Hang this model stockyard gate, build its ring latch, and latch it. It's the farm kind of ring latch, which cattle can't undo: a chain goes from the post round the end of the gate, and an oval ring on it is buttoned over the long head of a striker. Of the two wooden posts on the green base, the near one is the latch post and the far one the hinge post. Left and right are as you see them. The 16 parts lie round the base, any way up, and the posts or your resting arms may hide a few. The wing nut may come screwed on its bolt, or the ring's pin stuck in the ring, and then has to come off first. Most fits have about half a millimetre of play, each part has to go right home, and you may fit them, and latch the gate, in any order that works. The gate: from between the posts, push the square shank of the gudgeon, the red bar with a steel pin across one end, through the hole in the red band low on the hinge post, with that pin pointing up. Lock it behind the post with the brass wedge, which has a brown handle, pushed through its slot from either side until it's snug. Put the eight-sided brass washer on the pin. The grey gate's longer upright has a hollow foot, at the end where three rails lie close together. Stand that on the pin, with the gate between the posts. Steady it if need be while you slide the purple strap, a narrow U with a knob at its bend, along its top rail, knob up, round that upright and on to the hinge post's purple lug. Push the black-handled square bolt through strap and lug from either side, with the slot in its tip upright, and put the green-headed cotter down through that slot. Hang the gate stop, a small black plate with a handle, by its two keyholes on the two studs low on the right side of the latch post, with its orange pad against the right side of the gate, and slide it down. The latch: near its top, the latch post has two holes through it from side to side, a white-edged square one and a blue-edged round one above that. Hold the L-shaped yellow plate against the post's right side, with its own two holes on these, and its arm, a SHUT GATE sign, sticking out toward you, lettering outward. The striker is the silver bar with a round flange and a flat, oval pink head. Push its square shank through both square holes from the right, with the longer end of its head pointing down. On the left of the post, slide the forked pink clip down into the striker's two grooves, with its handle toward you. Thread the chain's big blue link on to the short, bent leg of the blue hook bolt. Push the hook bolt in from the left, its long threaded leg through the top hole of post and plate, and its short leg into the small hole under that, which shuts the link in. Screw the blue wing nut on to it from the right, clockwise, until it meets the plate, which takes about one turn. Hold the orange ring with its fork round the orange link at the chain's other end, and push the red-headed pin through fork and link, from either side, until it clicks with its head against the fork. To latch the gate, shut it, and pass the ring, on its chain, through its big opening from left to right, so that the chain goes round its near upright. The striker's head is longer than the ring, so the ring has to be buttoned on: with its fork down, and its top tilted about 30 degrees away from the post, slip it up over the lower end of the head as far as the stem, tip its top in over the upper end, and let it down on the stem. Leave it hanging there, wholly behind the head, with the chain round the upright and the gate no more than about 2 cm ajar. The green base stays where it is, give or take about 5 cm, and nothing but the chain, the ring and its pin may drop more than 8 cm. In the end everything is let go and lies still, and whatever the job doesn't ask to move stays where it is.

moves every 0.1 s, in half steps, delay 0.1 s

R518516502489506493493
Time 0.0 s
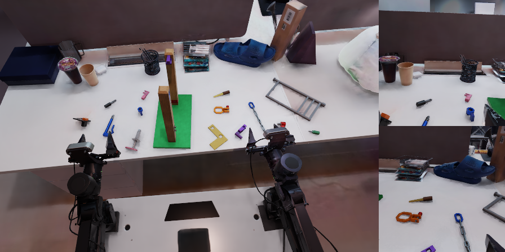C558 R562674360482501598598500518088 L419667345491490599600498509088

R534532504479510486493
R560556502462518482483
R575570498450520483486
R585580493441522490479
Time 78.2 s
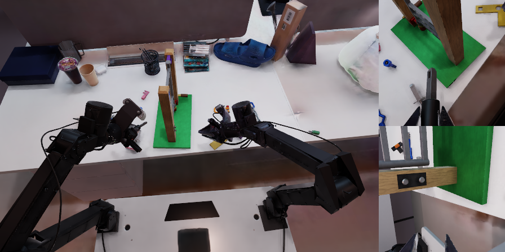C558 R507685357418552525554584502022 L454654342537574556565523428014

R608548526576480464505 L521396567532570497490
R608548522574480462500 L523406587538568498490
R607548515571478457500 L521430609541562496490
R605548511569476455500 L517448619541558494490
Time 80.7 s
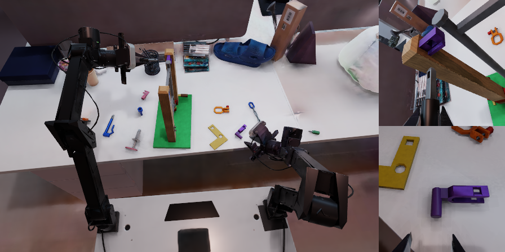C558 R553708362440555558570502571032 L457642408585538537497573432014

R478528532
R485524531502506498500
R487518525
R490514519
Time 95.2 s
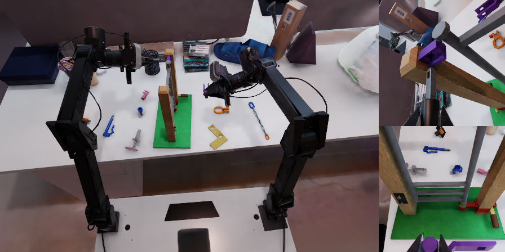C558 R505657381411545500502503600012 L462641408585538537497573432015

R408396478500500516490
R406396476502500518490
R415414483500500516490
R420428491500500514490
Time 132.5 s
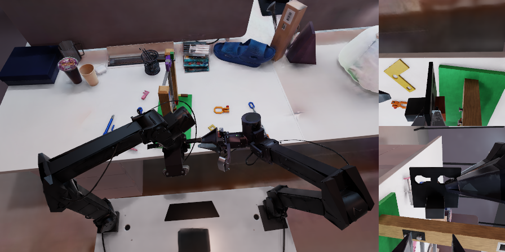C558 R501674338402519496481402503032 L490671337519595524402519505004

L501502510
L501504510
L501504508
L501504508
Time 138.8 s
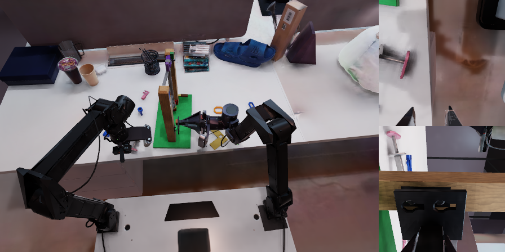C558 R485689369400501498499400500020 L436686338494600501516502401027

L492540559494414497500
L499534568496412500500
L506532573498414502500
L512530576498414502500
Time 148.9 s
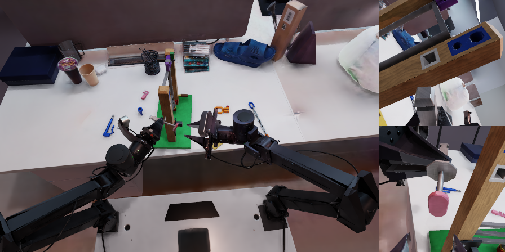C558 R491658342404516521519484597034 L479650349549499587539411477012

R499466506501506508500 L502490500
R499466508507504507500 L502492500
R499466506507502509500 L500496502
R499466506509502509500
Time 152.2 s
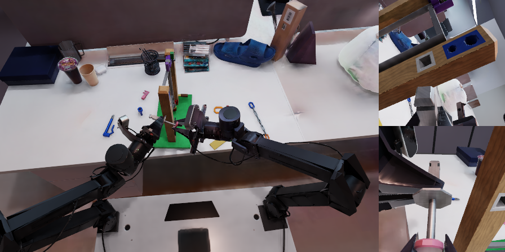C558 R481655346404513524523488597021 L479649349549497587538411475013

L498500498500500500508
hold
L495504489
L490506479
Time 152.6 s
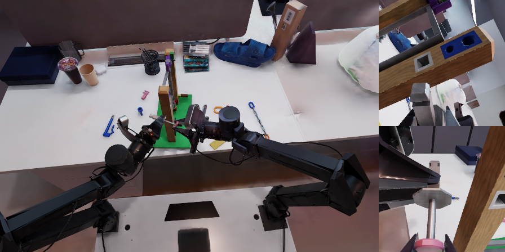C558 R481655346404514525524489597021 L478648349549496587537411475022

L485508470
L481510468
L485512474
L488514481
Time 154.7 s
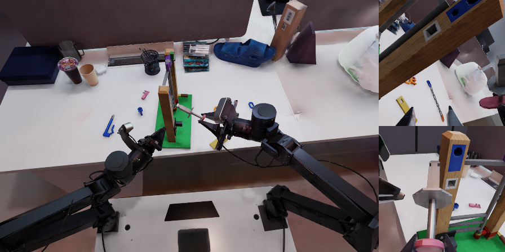C558 R506643346409514540538490592021 L481657342554511584560425472029

R610522506481540490490 L589566510505534581506
R603538537477550489490 L595574512506540577509
R598546561477558491490 L597582514506542573506
R594550564477560493490 L597596516505546569509
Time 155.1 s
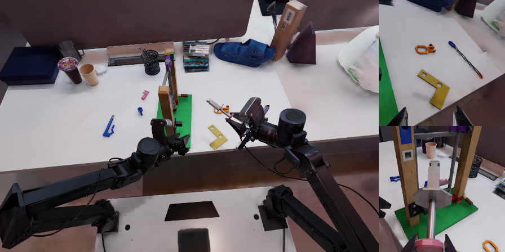C558 R527645351425523562563495578021 L497673344559540570581463454040

R590552558479558494490 L593604518505548565507
R584550527480550496490 L575604518504546555508
R581546499482546498490 L561600517503542545505
R565538477486536499490 L543580515501534532505
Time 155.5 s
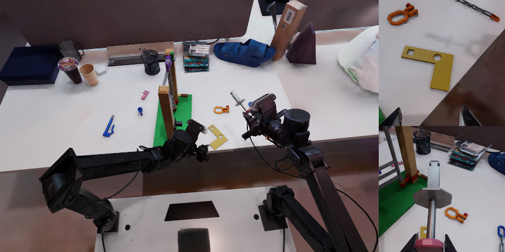C558 R544653361451533581586500552021 L512694347556563554572495431051

R554534470488528499490 L527566513499526524500
R537528472490520499490 L517542510500518514500
R527524477490514499490 L511530507501512510500
R513518487492508499490 L508512505500508504500
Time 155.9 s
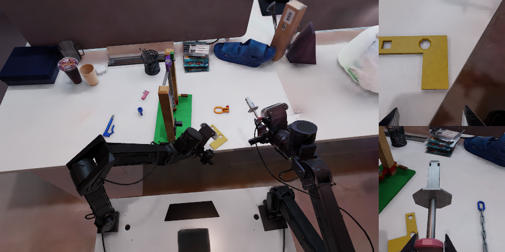C558 R553657356465536586593501538021 L516707350553572545561505421054

R507514495494504501490 L504502502
R504510498
R502510498
R500510498
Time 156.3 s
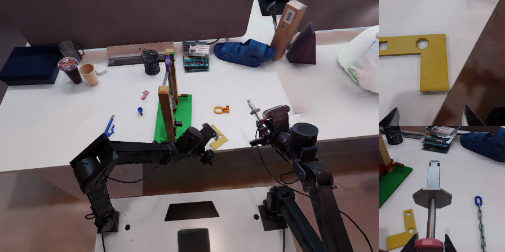C558 R554658355466537586593501536021 L516708350553573544559506419054

R500510498
R502508498
R502504500
hold
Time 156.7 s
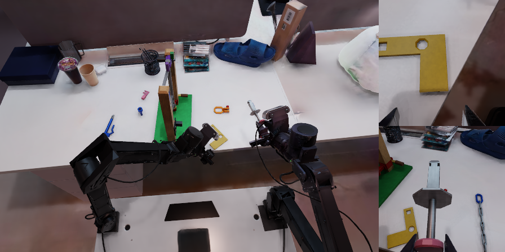C558 R554659355467538586594502535021 L516707350553573544558506419054

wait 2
L513518511
L526534523
L527536525
L526526523
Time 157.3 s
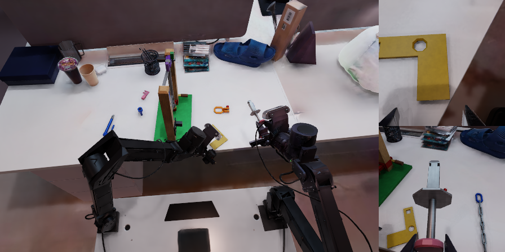C558 R555659355467539586594502535021 L519712353552574543558505419054

L522516518
L519512514
L511506509502498498494
L506504505500498500494
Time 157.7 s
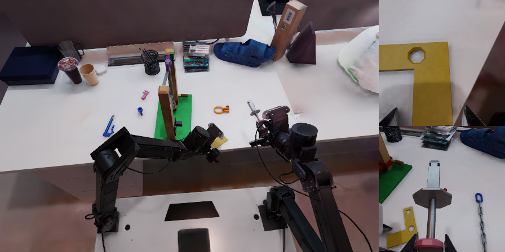C558 R555659355467539586594502535021 L522716356553573543559505419053

L502504500500500500460
L500504498500500500460
L500504496500500500466
L498504496500500500468
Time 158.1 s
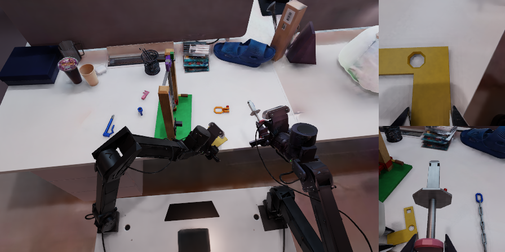C558 R555659355467539586594502535021 L523716357553572544559506420033

L498504498498500500468
L498504498498500502468
L495490493
L489478491
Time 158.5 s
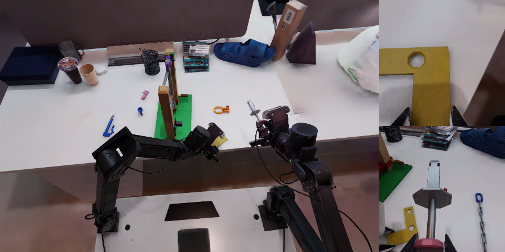C558 R555659355467539586594502535021 L523716356553572544559506420033

L487468489
L493462493
L494466495
L494474497
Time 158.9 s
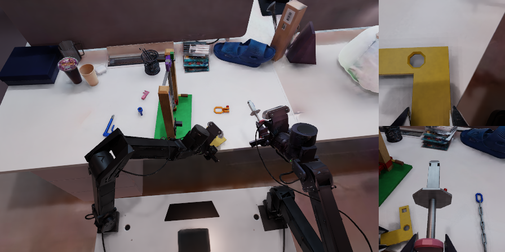C558 R555659355467539586594502535021 L521712354552574543559505419033

L496482500
L500486502
L502490502
L502490504
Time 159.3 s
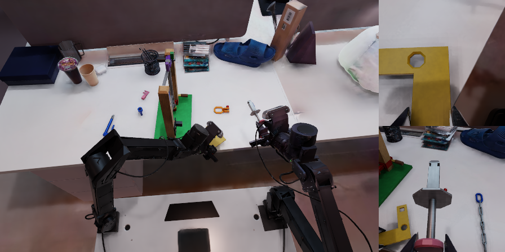C558 R555659355467539586594502535021 L520710354552574543559505419033

L502488504
L502488504
L502490504
L502494502
L502496502
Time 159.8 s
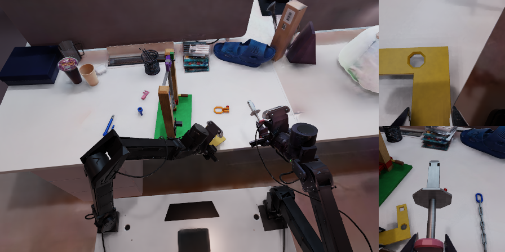C558 R555659355467539586594502535021 L520709354552574543559505419033

L502496502
L502496502
L502496502
L502496502
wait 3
L496470483504500496490
L491440467507498493490
L481408448509496487490
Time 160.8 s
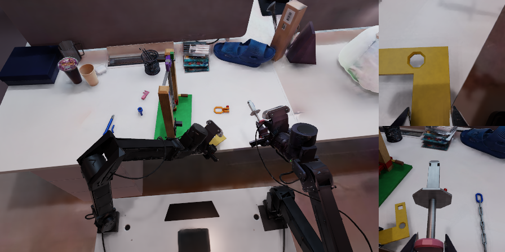C558 R555659355467539586594502535021 L520705352554571545559505419033

L471398437507494487490
L459394433504490482490
L451398432502488478490
L442402438495482473490
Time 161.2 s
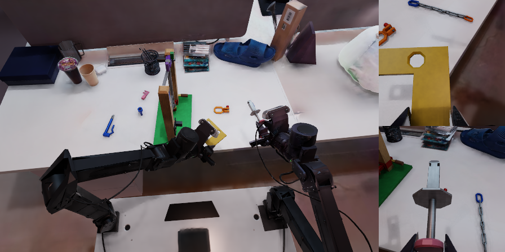C558 R555659355467539586594502535021 L516682341562559551562502422033

L440402443489478467490
L436400457478472457490
L435400469469470448490
L443406488460468443490
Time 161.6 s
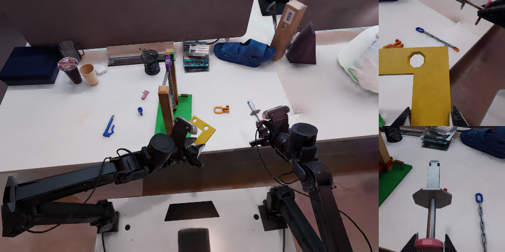C558 R555659355467539586594502535021 L506658331569545557570479431033

L455406503454468441490
R479498504497484494490 L468418519448470440490
R459494510493470487490 L477428528446472440490
R428490516490448483490 L485438543446474440490
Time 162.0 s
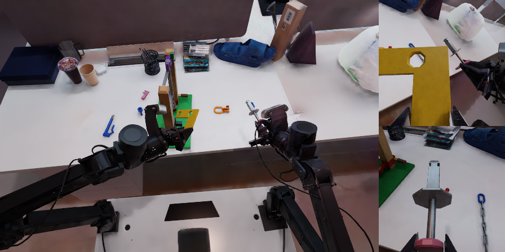C558 R552659355463541583592501540021 L499637332573531561564436457033

R412486519488434481490 L492444555446476438490
R400484517492424485490 L491460565450480436490
R396484515493422487490 L488468571457484435490
R394480513497420494490 L480490558472490443490
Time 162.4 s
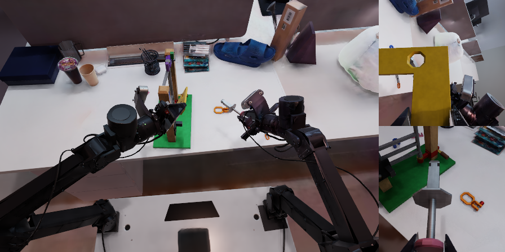C558 R535656359438552559568498574021 L496625344573522565536407491033

R394478513496420500490 L473508543485494452490
R402482510497426506490 L470526517499498468490
R411484505499434510490 L468530501509500477490
R430486501499448512490 L475520493509502487490
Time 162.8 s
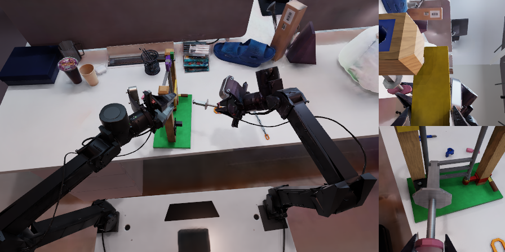C558 R515653362418553522526500597020 L490627351573508568510400500033

R444488498499458512490 L482508496507502493490
R463492492497474508490 L492502497
R475494491497484506490 L500506500
R487494491498492504490 L504508500
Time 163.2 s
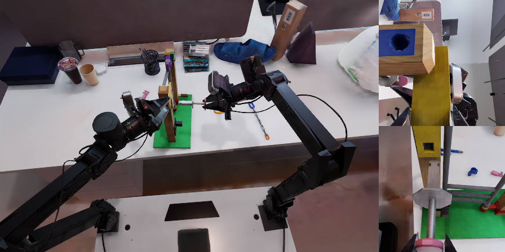C558 R505651363413549503504501600020 L486628350573501568505400496033

R495496491498496504490 L504508500
R499498490 L504508502
R499498492 L502506502
R499498492 L502506502
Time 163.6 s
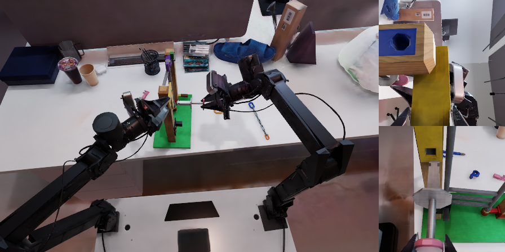C558 R504651363413549502503501600021 L486628350574501568505400496033

R499496492 L502504500
R499498492
R499498494
hold
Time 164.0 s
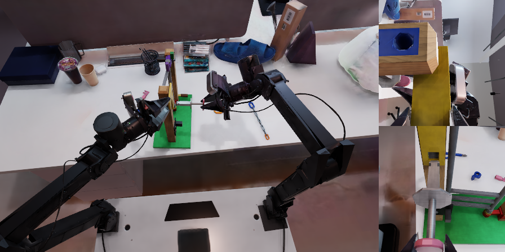C558 R504650362412548501502501600021 L486629350574501568505400496033

hold
hold
R496500498 L496500500500498500490
R494500499 L494502497
R492500501 L494502499
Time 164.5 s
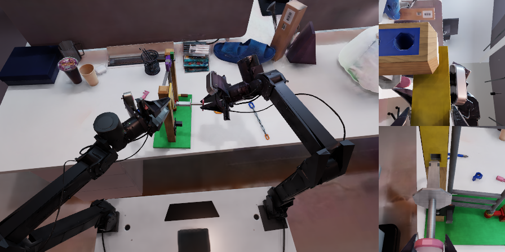C558 R504650361412547500501502600021 L486629350574501568505400496033

R490500503
R494502503
R497502506
R499504506
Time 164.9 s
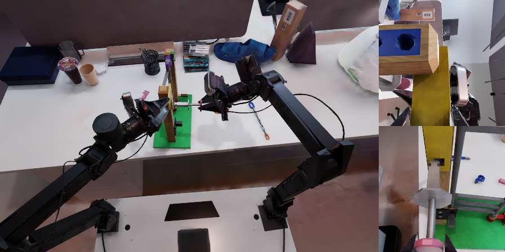C558 R502650360412547499501502600021 L486629350573501568505400496033

R501504506
R501504506
R501504506
R501504506
R502502504
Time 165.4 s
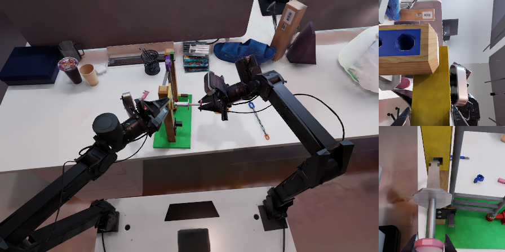C558 R502650361412547500501502600021 L486629350573501568505400496033

hold
hold
R496502504502500502490
R491502505
R490500503
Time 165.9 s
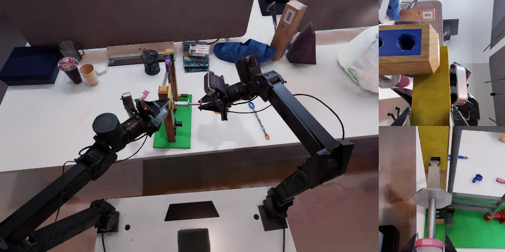C558 R502650362412547501502501600021 L486629350573501568505400496033

R488500501
R486500500
R486500500
R486500500
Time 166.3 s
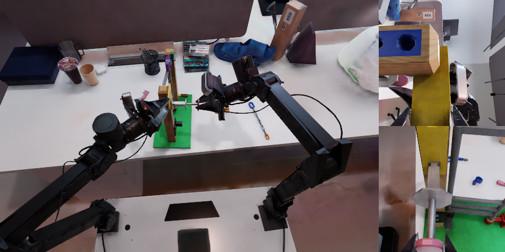C558 R500651362411546501501501600021 L486629350573501568505400496033

R486500500
R492500501
hold
hold
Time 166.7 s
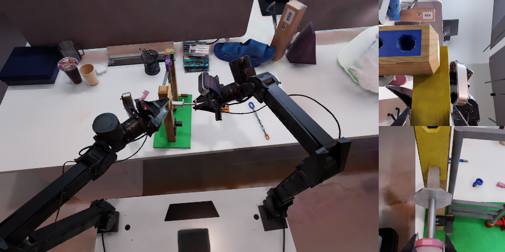C558 R498651362411546501501501600021 L486629350573501568505400496033

hold
L500500498500498498514
L500500498500498498512
L500500500500500500510
L498498500
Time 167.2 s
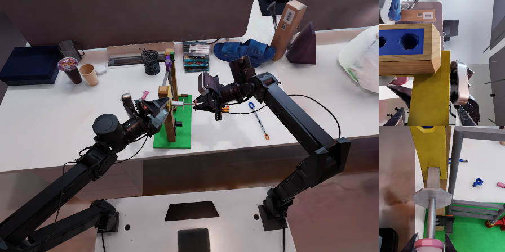C558 R498651362411546501501501600021 L486629349573501568505400497044

hold
hold
L491498491
L484498482
L476502475
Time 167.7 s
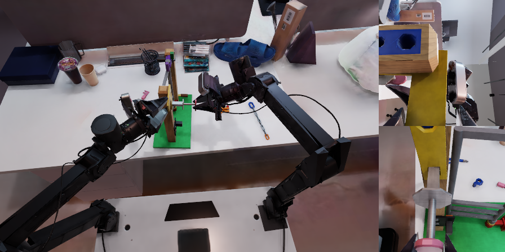C558 R498651362411546501501501600021 L484628348573500569504400496044

L475508473
L478510478
L486510482
L493512491
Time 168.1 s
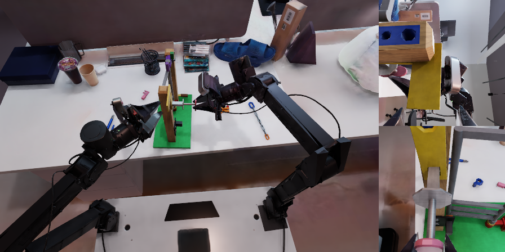C558 R498651362411546501501501600021 L480627344573499569504400495044

L498510498
L500508500
L500508500
L500506500
